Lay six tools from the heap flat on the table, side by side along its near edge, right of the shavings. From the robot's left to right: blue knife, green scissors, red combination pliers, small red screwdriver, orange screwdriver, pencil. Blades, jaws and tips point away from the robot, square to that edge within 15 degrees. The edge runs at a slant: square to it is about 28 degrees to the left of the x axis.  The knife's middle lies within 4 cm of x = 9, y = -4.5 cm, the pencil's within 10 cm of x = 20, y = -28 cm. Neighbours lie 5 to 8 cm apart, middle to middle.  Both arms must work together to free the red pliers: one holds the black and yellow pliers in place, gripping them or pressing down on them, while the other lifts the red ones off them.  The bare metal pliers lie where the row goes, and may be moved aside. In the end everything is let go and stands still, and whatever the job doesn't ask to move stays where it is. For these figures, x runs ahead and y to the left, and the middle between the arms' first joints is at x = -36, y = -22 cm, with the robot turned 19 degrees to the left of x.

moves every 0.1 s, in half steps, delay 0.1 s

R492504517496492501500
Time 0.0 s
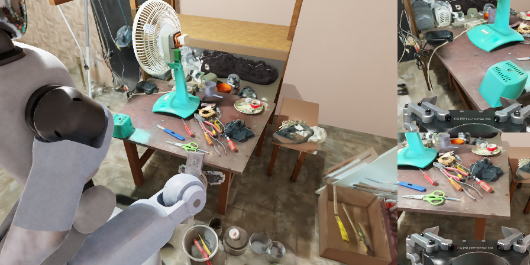C540 R506664392520560578597502474104e426621272 L366660479558558557569503427103e300623348

R487508534494486501500
R479510553490478501490
R472514562488474502490e634500494
R478508558492476501492e626490495
R477514554490476501490
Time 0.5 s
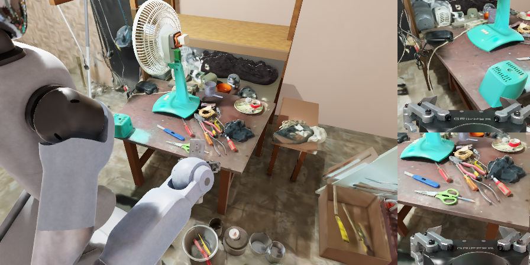C540 R502666402508565575599502488096e443622271 L366660479558558557569503427103e300623348

R476516560488474500492
R477514554488478498494e676422516
R477518550488476498491e667422539
R474518558488472498493
R483514553490478497495
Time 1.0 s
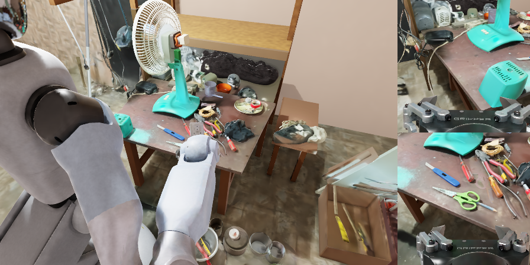C540 R495669417491573568599502511083e486607277 L366660479558558557569503427103e300623348

R483512555490478497491e619444585
R478516560487474496492e621436604
R491510554489478493494
R488510556489478493491
R480512563489474493492
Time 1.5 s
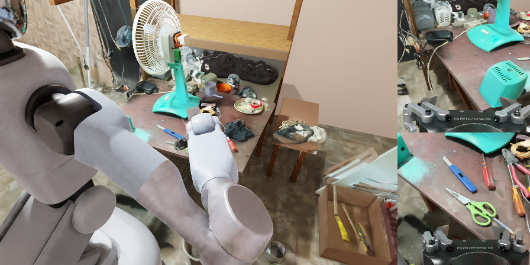C540 R489673430480579559596502529073e512597296 L366660479558558557569503427103e300623348

R486510558489476493494e564456614
R485512567489474491491e560452629
R482512575488470489493e552450644
R485510569490472489495e538458632
R491508568490474489491
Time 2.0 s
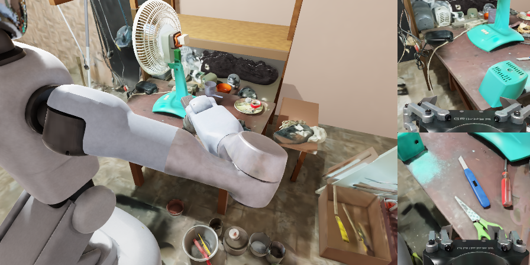C540 R482676445472585545586502550059e525589326 L366660479558558557569503427103e300623348

R487514564489476491492
R486510558493480491494
R493510551495482491491
R490512544493482493492
R490508542495484495495e493468580
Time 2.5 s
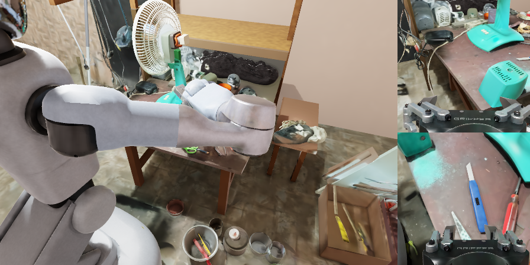C540 R477679459470590533574501567047e528584352 L366660479558558557569503427103e300623348

R495506535495488495500e491460568
R500504526497490494500
R500502516
R502504512498496498500e494474529
R498502512497496496500e491466536
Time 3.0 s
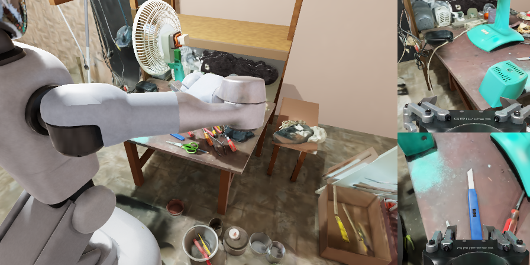C540 R475681466470591527568501573044e526579365 L366660479558558557569503427103e300623348

R498500516499494496500
R498502514
R498504512500496498500
R496502513497494496500e489466534
R497502510498494498500e487460536
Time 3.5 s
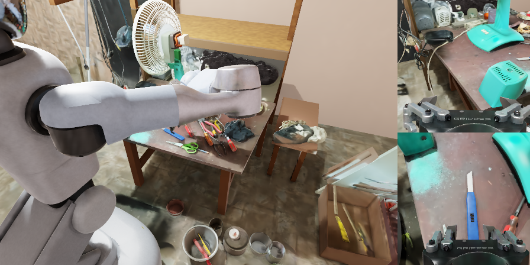C540 R473682469470592525565501576044e524575371 L366660479558558557569503427103e300623348

R505498509
R508500503
hold
hold
hold
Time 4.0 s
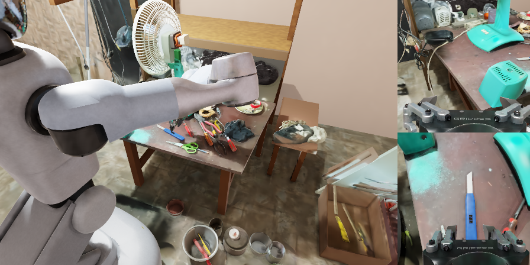C540 R473681470470593524563500577044e522570376 L366660479558558557569503427103e300623348

hold
R498504502
R496510503
R496514503
R496516501e492484517
R498514502e491478519
R505512503
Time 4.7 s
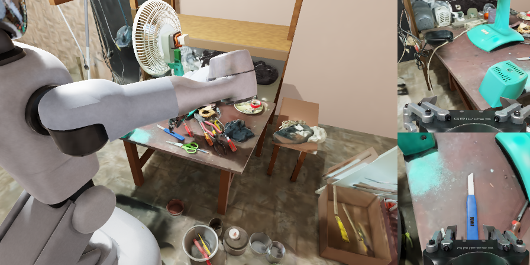C540 R472684470469592524563501577044e522570378 L366660479558558557569503427103e300623348

R505512505
R500512502
R498514500e490486517
R498514502e489482520
R503512504501498496500
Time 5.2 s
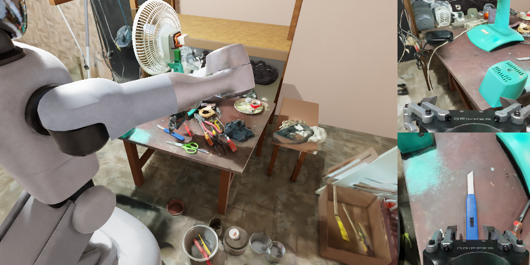C540 R472687471470592523563501578044e520568381 L366660479558558557569503427103e300623348

R503512504
R498514502
R498516502
R500516502e490494517
R500514502e489490520
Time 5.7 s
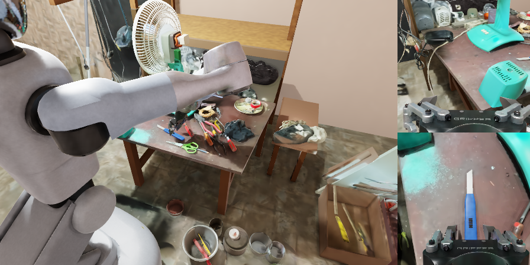C540 R471689472470593524563500578044e519567383 L366660479558558557569503427103e300623348

R502510502
R503508504
R500510502
R500512500
R500512500
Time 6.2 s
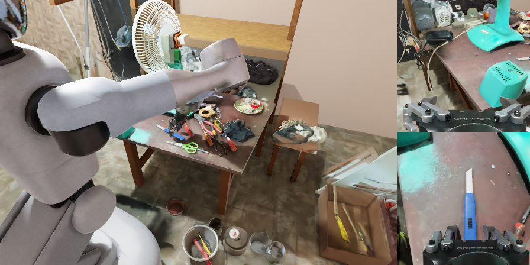C540 R471692473471593524563500578044e517567386 L366660479558558557569503427103e300623348

R500510500e493496511
R500510498e493494511
R504512497
R500500500
R500500500
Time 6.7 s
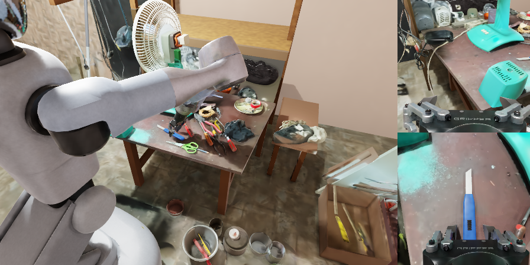C540 R471692473470592524563499578044e516566387 L366660479558558557569503427103e300623348

hold
hold
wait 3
R502498500500500502500
R502498500500498502460
R502498500500500500460
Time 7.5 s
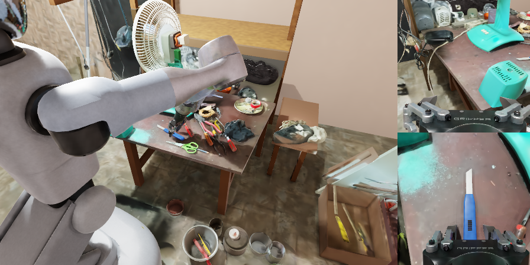C540 R471692473470592524562500578039e516566388 L366660479558558557569503427103e300623348

R502500500500500500467
R500500502500500500480
R500500502500500500480
R498500500500500500480
R498484500
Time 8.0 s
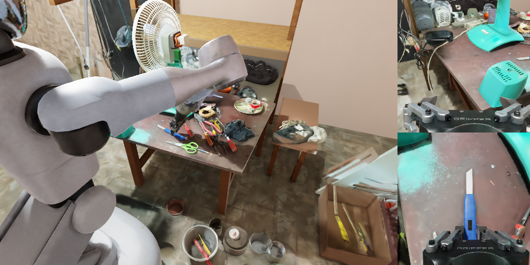C540 R471692473470593524562500578021e516565388 L366660479558558557569503427103e300623348

R500468500
R500454502
R502448502
R498466500
R500486502
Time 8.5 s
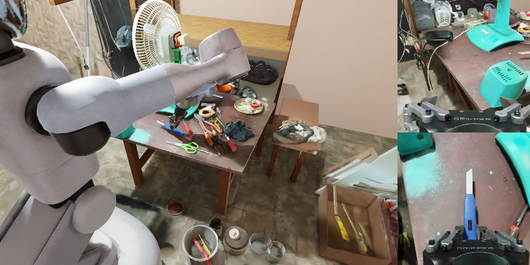C540 R471685473470593523562500578021e517561386 L366660479558558557569503427103e300623348

hold
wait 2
R496500501500508502490
R492502501500516500490
R484504500500526500490
R474504500500532502490
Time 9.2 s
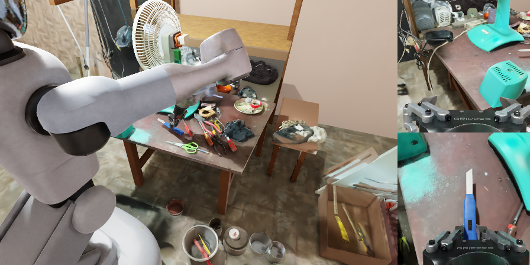C540 R471684474473593526569500572021e518561385 L366660479558558557569503427103e300623348

R471504498500534502490e498500502
R469504498500534502490e493492511
R474502502500534498490
R472502502500534498490
R466504501500534500490
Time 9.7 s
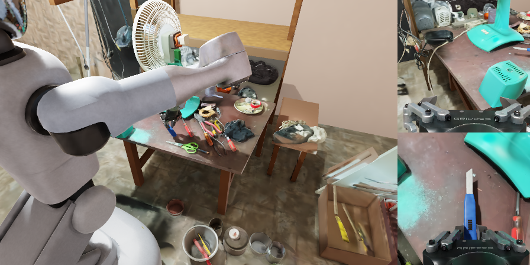C540 R466685475483592534589500545021e518563385 L366660479558558557569503427103e300623348

R465504499498534502490e484496528
R468504500500534502490e479490535
R477500505502534498490
R474504502500536500490
R468504502500536502490
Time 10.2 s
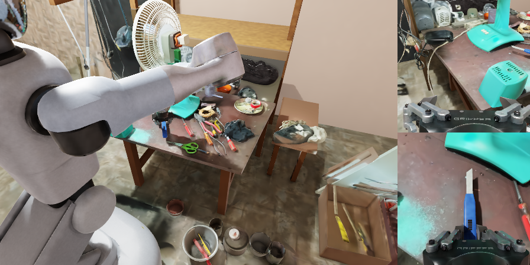C540 R461685475494593537599500516021e515565390 L366660479558558557569503427103e300623348

R470504502500534500490
R470504504500534500490
R468502504500536500490
R470504504500536500490
R477512505500528502490e481546521
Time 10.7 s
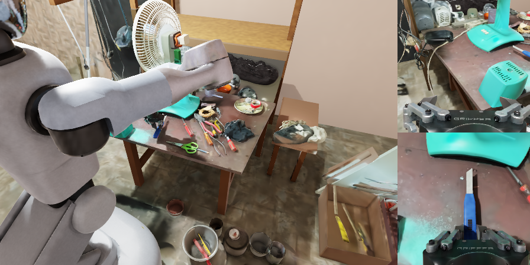C540 R454686475508593537598500479021e509572398 L366660479558558557569503427103e300623348

R482522504500522502490e486552514
R492526503500514500490
R492522503
R500512502
R500508502
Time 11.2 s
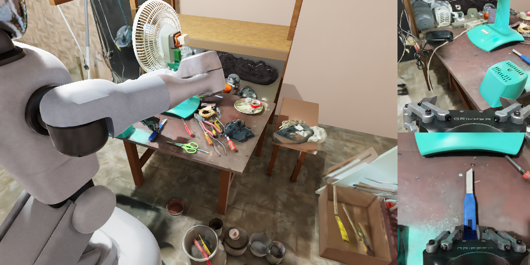C540 R451691475512593535594500466021e506580401 L366660479558558557569503427103e300623348

R498504502502500500514e501514496
R498502502500500500513e501514496
R500502500500500500511
hold
hold
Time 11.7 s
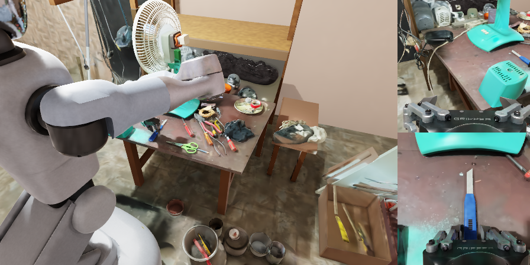C540 R451692476512593536594500466033e506581400 L366660479558558557569503427103e300623348

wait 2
R499470496
R497440490
R496448499
R496480501e505500493
Re503510495
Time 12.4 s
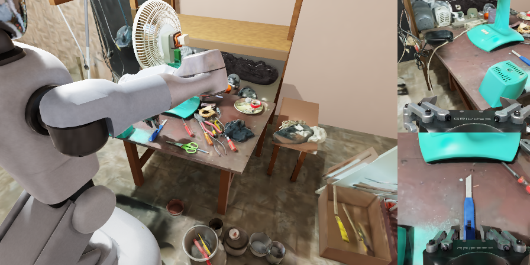C540 R451684475513592536594500466033e508578399 L366660479558558557569503427103e300623348

hold
hold
hold
R505498495500492500500
R511498490500484500500
R526498484500474500500
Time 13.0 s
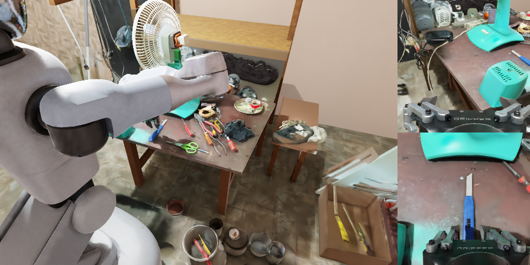C540 R451684474512593536595501468033e509579398 L366660479558558557569503427103e300623348

R531498478500466500500
R537496475500466500500
R533496473500464500500e535484445
R533496475500464500505e531480447
R535500473500464500505
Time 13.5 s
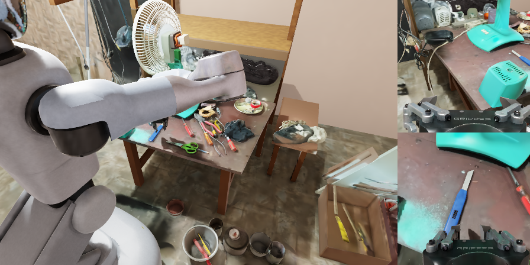C540 R458684470501592538600501497033e517574386 L366660479558558557569503427103e300623348

R535498477500464498505
R537498475498464498500
R535496477500464500500e509448475
R541496478500466500500e503440479
R543496478500466498500
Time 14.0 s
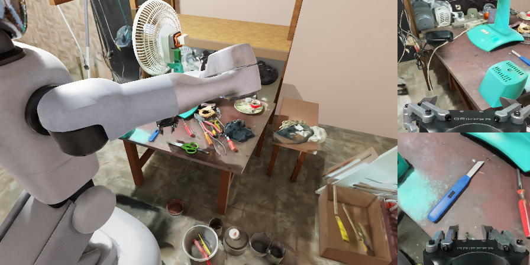C540 R465683463487592536595501532039e522566375 L366660479558558557569503427103e300623348

R544498480500466498500
R541498478500464498500e495454491
R540496480502464500500e492452499
R542496480502464498506
R541498478500466498506
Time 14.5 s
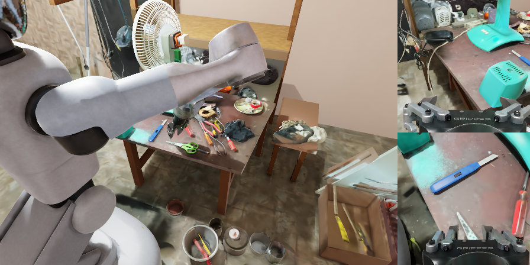C540 R473682457476592530579501562039e522554372 L366660479558558557569503427103e300623348

R540496480500466498505
R538496485500468498500
R527498490500480500500
R522498495500484500500
R517500492500482500500
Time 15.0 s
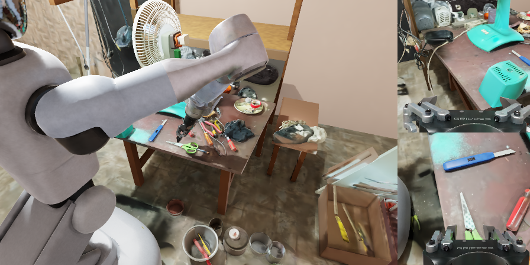C540 R482682452468592521557501582045e522550371 L366660479558558557569503427103e300623348

R519498493502484498500
R515498494500486498500e503504495
R511498494500488500500e503506495
R510498499502490502500
R511500492500490500500
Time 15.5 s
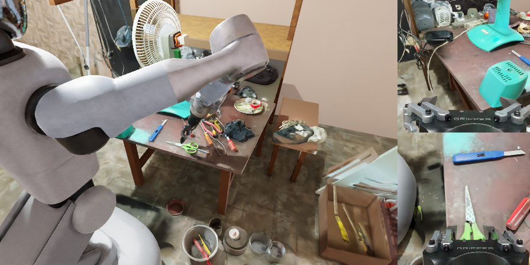C540 R485682450466592518545500589045e522550371 L366660479558558557569503427103e300623348

R513502492500490500500
R510500497500492500500
R506500499
hold
hold
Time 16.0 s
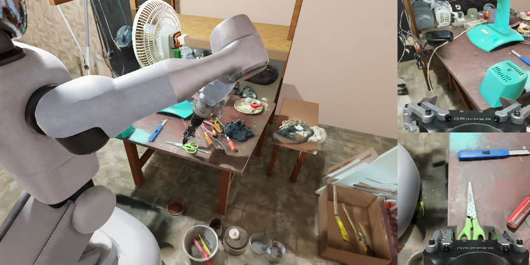C540 R487682449465592516540500592045e522551371 L366660479558558557569503427103e300623348

hold
R495514507500496500500
R491528511500494498500
R488544512
R486548512500498500500
R491534505
R495518505
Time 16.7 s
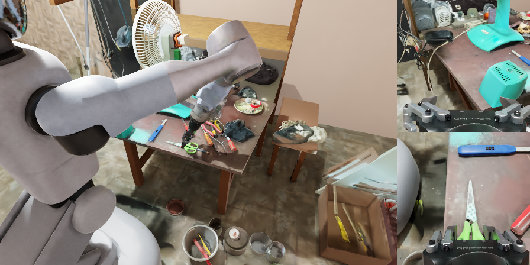C540 R484690451465593514537500593045e520555377 L366660479558558557569503427103e300623348

R497512506
R497508505500500500460
R498504502500500500460e503510495
R498500502500500500466e505508493
R500500500500500502470
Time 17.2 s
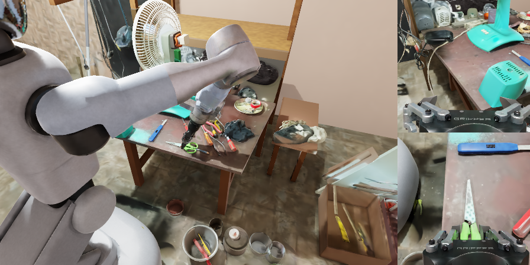C540 R483692451465593514536500593031e520557378 L366660479558558557569503427103e300623348

R502500500500500500470
R502500500500500500470
R500484502
R501468504
R501454508
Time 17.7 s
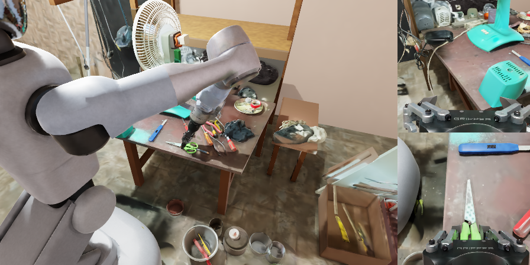C540 R484691451465593513536500593031e520557377 L366660479558558557569503427103e300623348

R499450508
R499468506
R499486504e505500489
Re505506491
hold
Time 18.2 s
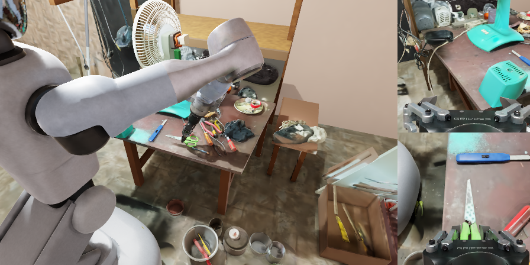C540 R484683453465593514536500593031e521553375 L366660479558558557569503427103e300623348

hold
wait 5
R496502503500508500490
R493502505500516500490
R485502510500526500490
R484502514500534500490
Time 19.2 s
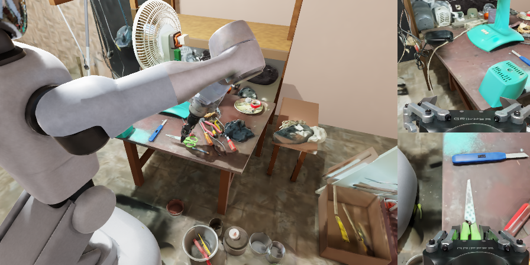C540 R483684453467593516544500590031e522554373 L366660479558558557569503427103e300623348

R480502513500536502490
R479502511500536502490e511522478
R478502513500536502490e510524483
R476502513500538502490
R478504513500536500490
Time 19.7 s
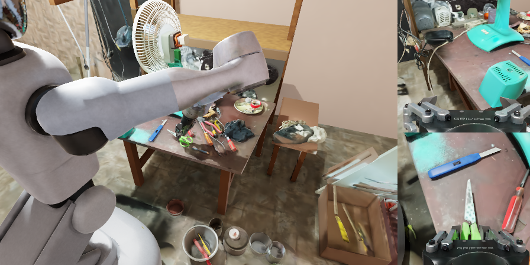C540 R480684457474593527572500569031e524558370 L366660479558558557569503427103e300623348

R477504511500536500490
R478502513500536502490e496502513
R477502511500536502490e491494521
R482502515502534498490
R480502515500534500490
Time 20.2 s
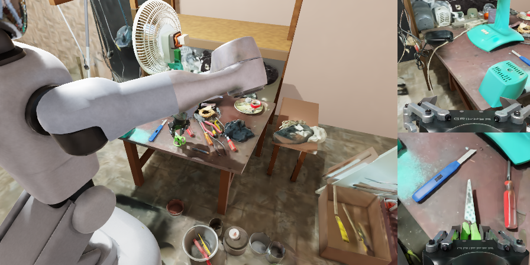C540 R476685460483593533590501543031e524561371 L366660479558558557569503427103e300623348

R474504514500536502490
R476502517502536500490e485500538
R474502516500536500490e482498545
R482502517500534498490
R482502517500536500490
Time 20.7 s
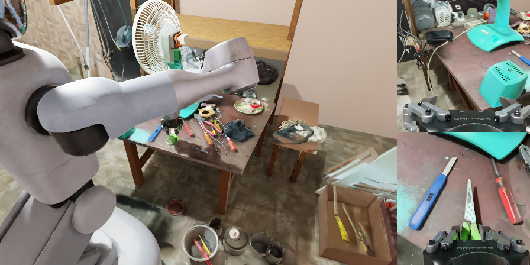C540 R472686464496593537599500510031e521563378 L366660479558558557569503427103e300623348

R478504513500536500490
R478502517500536500490
R478504515500536500490
R486512516500530500490
R488522512500524500490e485542522
